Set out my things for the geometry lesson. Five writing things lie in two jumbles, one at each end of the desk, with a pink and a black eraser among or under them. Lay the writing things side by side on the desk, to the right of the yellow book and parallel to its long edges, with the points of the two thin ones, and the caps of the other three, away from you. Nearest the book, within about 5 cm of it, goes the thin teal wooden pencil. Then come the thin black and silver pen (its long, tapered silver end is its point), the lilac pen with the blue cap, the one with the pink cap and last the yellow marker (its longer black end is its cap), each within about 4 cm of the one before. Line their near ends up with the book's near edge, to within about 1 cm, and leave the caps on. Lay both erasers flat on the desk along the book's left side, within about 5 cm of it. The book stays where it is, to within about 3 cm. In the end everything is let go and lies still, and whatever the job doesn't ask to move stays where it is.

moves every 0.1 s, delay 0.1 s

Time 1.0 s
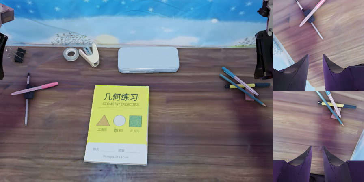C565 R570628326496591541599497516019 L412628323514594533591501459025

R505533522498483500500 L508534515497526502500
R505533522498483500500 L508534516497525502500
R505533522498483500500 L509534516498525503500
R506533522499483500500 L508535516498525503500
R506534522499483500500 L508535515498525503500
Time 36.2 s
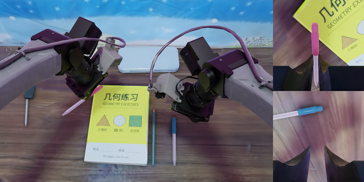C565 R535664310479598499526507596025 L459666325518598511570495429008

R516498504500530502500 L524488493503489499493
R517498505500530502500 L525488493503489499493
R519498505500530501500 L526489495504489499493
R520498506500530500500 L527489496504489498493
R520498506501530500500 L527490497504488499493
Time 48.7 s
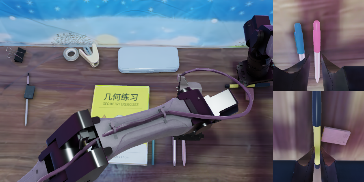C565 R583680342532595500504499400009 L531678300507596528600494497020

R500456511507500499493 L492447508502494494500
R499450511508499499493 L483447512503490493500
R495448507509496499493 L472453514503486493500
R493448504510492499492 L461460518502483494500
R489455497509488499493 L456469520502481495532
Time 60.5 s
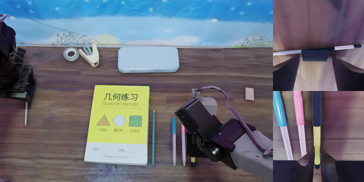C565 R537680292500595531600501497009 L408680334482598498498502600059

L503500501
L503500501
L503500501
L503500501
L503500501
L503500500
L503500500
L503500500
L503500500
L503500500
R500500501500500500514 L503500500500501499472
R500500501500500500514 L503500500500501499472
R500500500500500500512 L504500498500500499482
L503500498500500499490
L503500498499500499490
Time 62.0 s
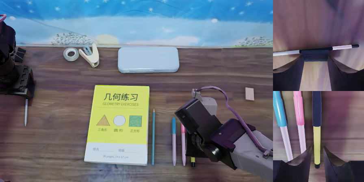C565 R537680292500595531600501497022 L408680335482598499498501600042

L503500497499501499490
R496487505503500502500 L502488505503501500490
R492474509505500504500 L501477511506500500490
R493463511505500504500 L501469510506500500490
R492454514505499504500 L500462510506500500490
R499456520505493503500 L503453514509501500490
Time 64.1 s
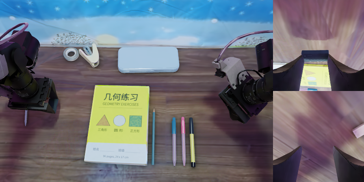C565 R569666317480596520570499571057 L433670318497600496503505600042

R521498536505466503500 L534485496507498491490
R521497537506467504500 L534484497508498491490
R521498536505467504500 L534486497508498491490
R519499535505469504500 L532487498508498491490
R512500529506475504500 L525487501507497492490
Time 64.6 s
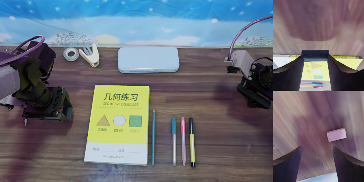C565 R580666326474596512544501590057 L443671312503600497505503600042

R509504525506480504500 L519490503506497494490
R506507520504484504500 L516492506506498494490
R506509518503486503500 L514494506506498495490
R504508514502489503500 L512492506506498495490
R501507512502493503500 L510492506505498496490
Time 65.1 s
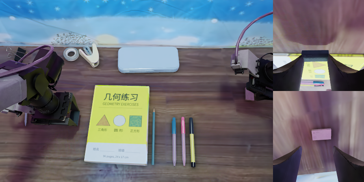C565 R586669333471595508520498598057 L449674310507600498504502600042

R499507510502496504500 L508491508505499496490
R499509509502498504500 L508492509505499496490
R498511507501498504500 L507493508505499496490
R498513506501499504500 L507494507505499497490
R497513504500499504500 L507494507504499497490
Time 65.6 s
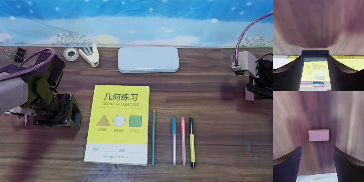C565 R586670335470595508516497599057 L450676310508600499504500600042

R497512502499499504500 L507492508504499497490
R497512500499499504500 L507491508504499497490
R497511500499499504500 L507491508504499497490
R497510500499499504500 L507491508504499497490
R497508500499499504500 L507490508504499497490
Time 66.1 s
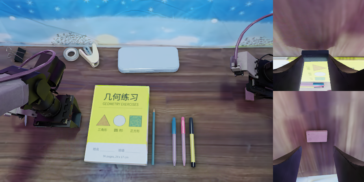C565 R586672335470595508516496599057 L450677310508600500504500600042

R497509500499499504500 L507490508504499497490
R497508500499500503500 L506490507503499497490
R497505500 L504491507503499498490
R498502500 L503491507503500498490
L503491507504500499490
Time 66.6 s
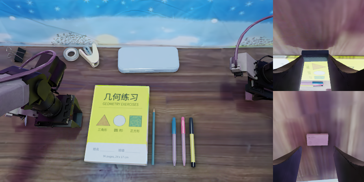C565 R586674335468594507515498599057 L451677310509600500503500600042

L502492507503500499490
L501494505
L500498503
hold
hold
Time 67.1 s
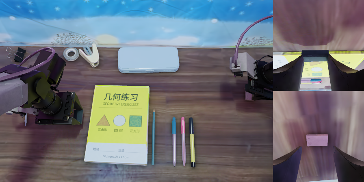C565 R586674335467594508516497599057 L451674312511599503503497600042

R500504499 L498504500
R500508499498501500500 L497508500498500501490
R500511498497501500500 L497511500
R500511499 L497513499497501502490
R500507500 L497515499496501502490
R500506500498501500500 L497517498495501502490
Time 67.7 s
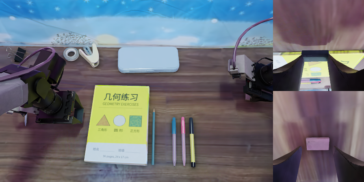C565 R586677335467594506516499599057 L452675312511599504503496600042

R500507501 L497517498495501502490
R501505501 L497513499496501502490
R501503502 L498512499497501502490
R501501503 L498512499497501501490
R501501502 L498512498497501501490
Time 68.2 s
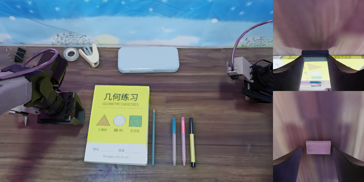C565 R585680335466594504516501599057 L452677312510599501503499600042

L497511497497501502490
L497510497497501502490
L497510497497501502490
L497510497497501501490
L497510497497501501490
L497508497
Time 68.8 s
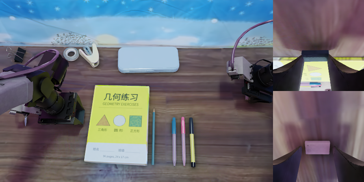C565 R586680335466594505516501599057 L452679312510600500503499600042

L498505498
L498503498
L498502499
L498502499
L498502499
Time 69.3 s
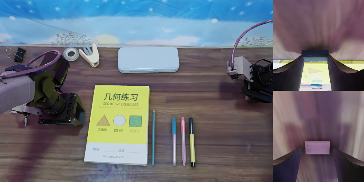C565 R585680335466594505516501599057 L452680312509600499504501600042

L499501499
L499501498
L499501498
L499501498
L499501498
L499501498
L499501498
L499501498
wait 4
R500501500499500499474 L500500500500500501514
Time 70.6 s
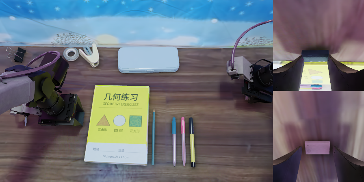C565 R585680335466594505516501599057 L451680312509600498504501600042

R500500500499500499474 L500500500500500501513
R500500499499500500485 L500500500500500501510
R500500499499500500491
R500500499499500499491
R500500500499500499491
R502486506502500499490 L503490507503500499500
R503472511505500498490 L504480513506500498500
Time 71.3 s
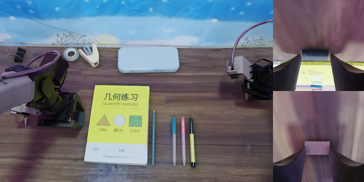C565 R586680336467594505516500599042 L451680312509600499503501600054

R501459511506500498490 L504475513506500498500
R498450511508499499490 L504471513506500498500
R487449506508499499490 L504468511506500498500
R476449503510499499490 L503465511506500498500
R464455500510498500490 L501463511506502498500
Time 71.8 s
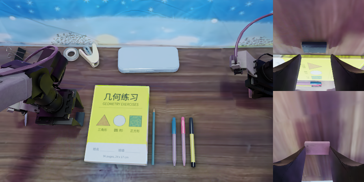C565 R586674335467594502518504598042 L451676312509600499503501600054

R457464496509498500490 L499462512507504499500
R456476489506499501490 L494466514507508499500
R455484485504500502490 L488470515506511500500
R456485486504500502490 L485477516506514501500
R456483486504500502490 L484483515506517501500
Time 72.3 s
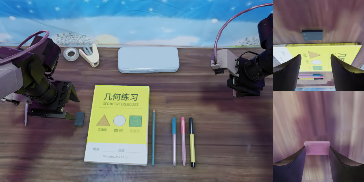C565 R570666332467594505514500599042 L449667314509600499508500600054

R456482487505500502490 L483490513504518502467
R456483486505500502490 L482494511503518502467
R457484485505501502490 L482496511502518502480
R458485485504501502490 L482495511502518502500
R458486484504501502490 L482496512502518503500
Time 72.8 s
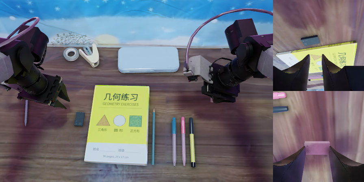C565 R551666327467594504512500599042 L442664318507600501529497596021

R458487484504501502490 L482497511502519503500
R458487483504501502490 L482498510502519503500
R459487484503501502490 L481498510501518502500
R459486484503501502490 L481498510501518502500
R459487484503501503490 L481498510501518502500
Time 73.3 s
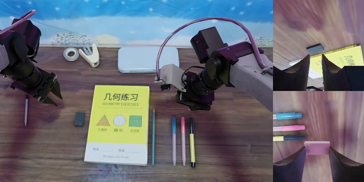C565 R534667321467594502511501599042 L436665321504600499548498588021

R458488485504501503490 L481498510502518502500
R458489485503501503490 L481498510502518502500
R458490485503501502490 L480498510502518502500
R458491486502501502490 L481498510501518502500
R456491489502501502490 L480498510501518502500
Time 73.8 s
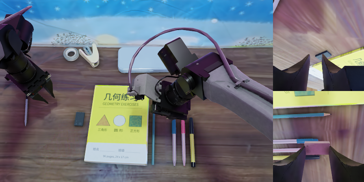C565 R517667313467594501509502600042 L429666323503600499565499576021

R454490491503501503490 L480498511501518502500
R452489492504500503490 L480498510501518502500
R452489491504500503490 L480498510501518501500
R452489491504500503490 L480498510502518501500
R453489491503501503490 L480498511502518501500
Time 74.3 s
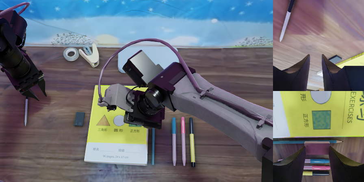C565 R501669307469595500508503600042 L422667325501600498579501561021

R452488491503501504490 L480497512502518501500
R452487491503500504490 L480497513503518501500
R453487489503500504490 L480497512503518501500
R453486488503500503490 L480496512503518501500
R454487487503500503490 L480496513503518501500
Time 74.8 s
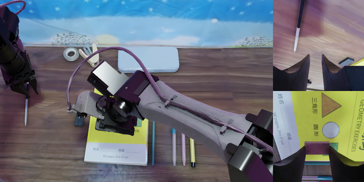C565 R483669303468595500507502600042 L416667328500600499590500544021

R454487488503500503490 L480497513503518501500
R454487488503500503490 L480498513503518501500
R454486488503500504490 L481500513503517501500
R453487487503499504490 L483503512503515501500
R456488487503499504490 L485505511502513500500
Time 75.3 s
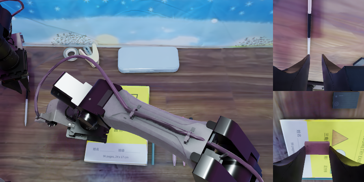C565 R466669298468595500506502600042 L409668331500600500597500525021

R467489491503500504490 L488504511503510500500
R473492492502500503490 L492505510503506500500
R477492494502500503490 L495505509503504500500
R476494495503499504490 L496507507502502500500
R479494493502499503490 L497508504
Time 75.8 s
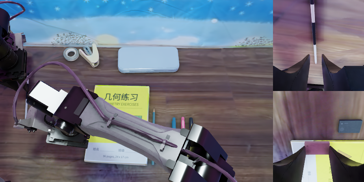C565 R455671295468595501506501600042 L407670333499600502599500515021

R484491494502499503490 L498507502
R488492497502499504490 L498507500
R491493499503499504490 L498508499
R492495499503499504490 L498509499
R495499498502499503490 L498510499
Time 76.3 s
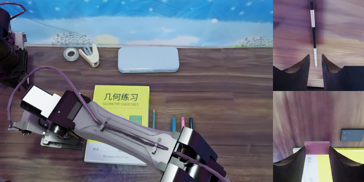C565 R451673295467594501506501600042 L406671334499600503599500515021

R498502496 L498510499
R497499496 L498509498
R496495497502498502490 L498507498
R496492497502498502490 L498505499
R496492497502498502490 L498505500
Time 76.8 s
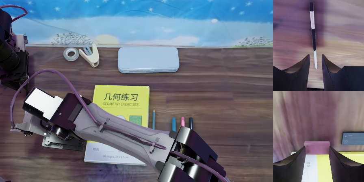C565 R451676295467594501507501600042 L406673334499600503599500515021

R496492497502498502490 L498505500
R496492497502498502490 L499504499
R496492497502498502490 L499502499
R496492497502498502490
R497492498
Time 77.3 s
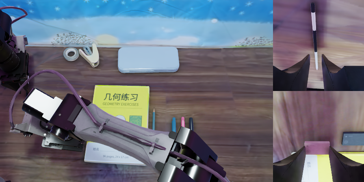C565 R451676294467594501506501600042 L406674333499600502599500515021

R498493499
R499493501
R499492501
R499492501
R499492501
R499492501
R499493501
R499494501
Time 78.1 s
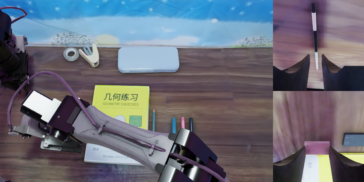C565 R450676294467594502505500600042 L406674333499600502599500515021

R500497500
hold
hold
hold
R500505499 L500504499499499500500
R499509498499500499490 L500508499498498499500
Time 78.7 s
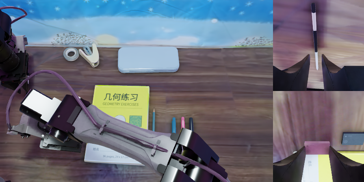C565 R450674294465594502505499600042 L406674334499600503599500515021

R499512497 L500511499497498499500
R498513497 L500511499498498499500
R498515497 L501508501
R500518496498500497490 L501506501499498500500
R501521496498500496490 L501507500
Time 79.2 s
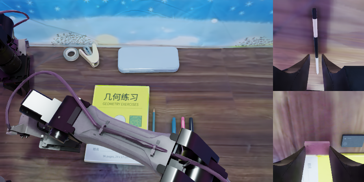C565 R449675294464593503505499600042 L405678333500600500599500515021

R501521497498500496490 L501506500
R501523497498500496490 L501504501
R501525497498500496490 L501504501
R501525497498500496490 L502503500
R502525497498500495490 L502502499
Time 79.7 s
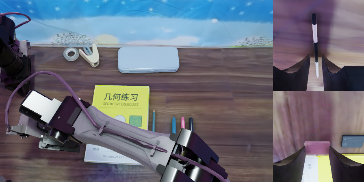C565 R449675294464593503505499600042 L405680334500600500599500515021

R503526496498500495490 L502501499
R502525496498500495490 L502501499
R503525496498500495490 L502501499
R503525497498500495490 L502501499
R503523497498501496490 L502501499
R502516499498501497490 L502501499
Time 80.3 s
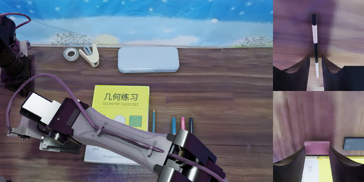C565 R449677293465594502505499600042 L405681334500600499599500515021

R501507499 L502501499
R500504500 L502501499
R500504500 L502501499
R500503500 L502501499
R500503500 L502501499
R500503500 L502501499
R501503499 L502501499
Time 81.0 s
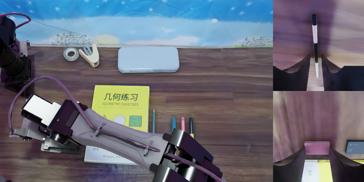C565 R449680293467594502505500600042 L405681334500600499599500516021

R501503499 L502501499
R502503499 L502501499
R501503499 L502501499
R502503499
R501502499
R501500499
R501500499499500499514 L501501499499499499479
R501500499500500500514 L501501499499499499479
R501500500500500500511 L501501499499500500492
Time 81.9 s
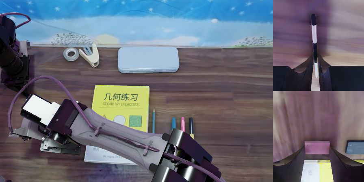C565 R449680293467594501505500600049 L406681334500600499599500516006

R502501501
R502501501
R502501501
R498484503502500502500 L499488505502500501497
R494467504503500505500 L498476511505500501497
R495454504503500505500 L498465512506500501497
R494443506503500507500 L498455514507500502497
R500439508504503508500 L498447513508500502497
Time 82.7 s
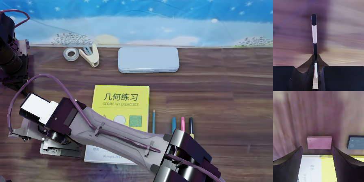C565 R450676292469595500505502600054 L406678333501600497599500517004

R509441509504506508500 L498441513509501502497
R523443510504511507500 L497450514510524502497
R532439513504514508500 L497461514511548502497
R535441519506517509533 L497471512510568503497
R538449521506518509533 L499475510508578503497
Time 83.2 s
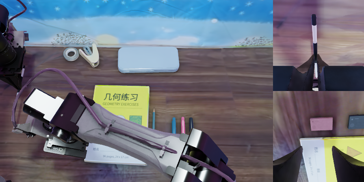C565 R458669291470596501514503599062 L405668334501600497600499496004

R540458519506518507518 L499476507507583503497
R541463517505518506500 L498477506507585503497
R541464517506518506500 L497479508507586503497
R541464518506519507500 L498479510507587503497
R541464517507518507500 L511480506507569503497
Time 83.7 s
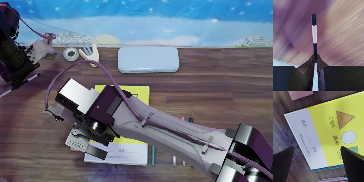C565 R473666295472596507532503595087 L404667333501600497562497421004

R541466517507518506500 L525481503507551502497
R538468516506517506500 L537481499507537501497
R534470515506516506500 L542482496507530500497
R529472514507513506500 L537483495507524500497
R528473513507512505500 L538483494507522499497
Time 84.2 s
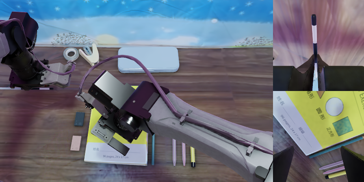C565 R491664297474596513553503585087 L415667330499600497499497400004

R529473513507512505500 L540484493506522499497
R528473514507512505500 L538484494506520499497
R529473514507513505500 L539485494506520498497
R530474514507513505500 L540485493506520498497
R528475513508512505500 L538485493506519498497
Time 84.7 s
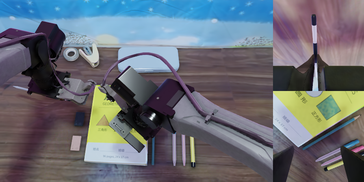C565 R501663299477596515563503577087 L428667326499600496477496403004

R529475513508512504500 L540485493507520497497
R530476512508512504500 L541486492506520497497
R529477512507512504500 L539486492506519497497
R531477512507512504500 L541486491506520497497
R532478511507512503500 L542486490505520497497
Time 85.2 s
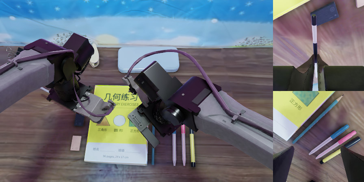C565 R513662301481596519575502566087 L445667320498600497452496412004

R531479510507511503500 L539485492505519496497
R532479510507511502500 L540486492505519496497
R534480509507512502500 L543486492505520496497
R532480508507511502500 L542486493505520496497
R533480508507512502500 L544486494505520496497
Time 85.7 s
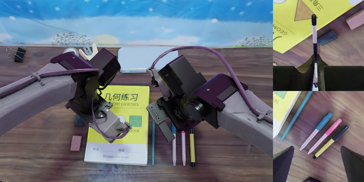C565 R523661303483596521583502556087 L457667315497600497435496424004

R534480508506512501500 L547487496504520496497
R533481507506511501500 L545488496504519496497
R533481508507511501500 L545490495503520496497
R535481507507511501500 L547489494503521496497
R533481507507511501500 L546489494503520496497
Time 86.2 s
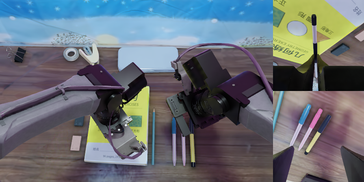C565 R536660305487597523591502542087 L474667309498600499418498443004

R534481507507511500500 L546489492502520496497
R534481506507511500500 L546489491502521496497
R533482506507510500500 L544489491502520496497
R534482506507510500500 L545489490502521496497
R535482506507510500500 L547489489501521497497
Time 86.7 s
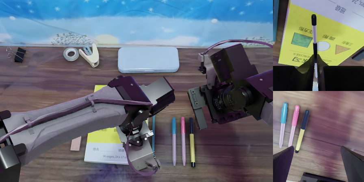C565 R548658307491596525596502527087 L490668305499600499407498463004

R533483504507509499500 L545489490501520496497
R533482504507509499500 L547490489501521496497
R533483504507509499500 L546491488501521496497
R533483504507508499500 L545491488501520496497
R531482503507507498500 L537496489501517496497
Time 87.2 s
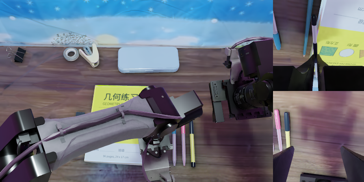C565 R560658309495596526599502511087 L505669300498600499401498485004

R529482503506506498500 L530498492501514496497
R526482503507505498500 L525499494500512496497
R522481505507504498500 L524498496501511496497
R515481504508502498500 L521494497501509495497
R514481505508502498500 L518494497501507495497
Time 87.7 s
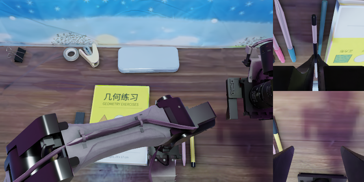C565 R569657309499597525600501500087 L511673297496600499400496498004

R514481505508502498500 L516494498501505494497
R515480506508502498500 L514496499501505495497
R515480506508502498500 L512499497500504496497
R515480506508502498500 L509502496500504497497
R513479507508501498500 L508502496500504497497
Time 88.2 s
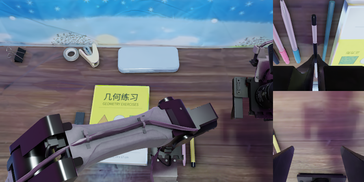C565 R572658309500597525600501496087 L514674298498600500400498499004

R510480506508500498500 L506500495500504498497
R507480507508499498500 L505498494499504498497
R506479507508499498500 L506497495499504498497
R506479507508499498500 L506497495499504498497
R506479507508499498500 L506497495500504498497
